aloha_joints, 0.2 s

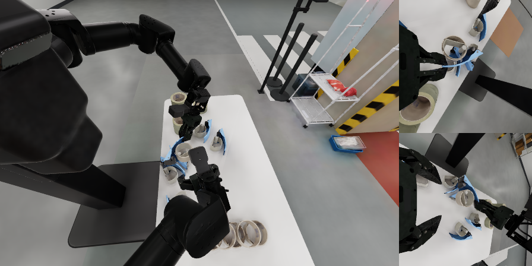R joints -44 -46 59 -100 -12 20 72, 401 -64 135, -21 61 -76, 95 32 0, 95. L joints -80 45 -106 -95 13 -10 -71, 351 112 110, -36 -25 -90, -58 81 1, 5. Camera 403 -301 717, 5 60 -80, 100 -7 0
[-1.395, 0.779, -1.851, -1.657, 0.228, -0.182, -1.233, 0.06, -0.768, -0.794, 1.026, -1.741, -0.214, 0.352, 1.256, 1.00]

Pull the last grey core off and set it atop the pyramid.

[-1.398, 0.780, -1.848, -1.654, 0.228, -0.188, -1.234, 0.00, -0.870, -0.630, 1.106, -1.550, -0.150, 0.147, 1.417, 1.00]
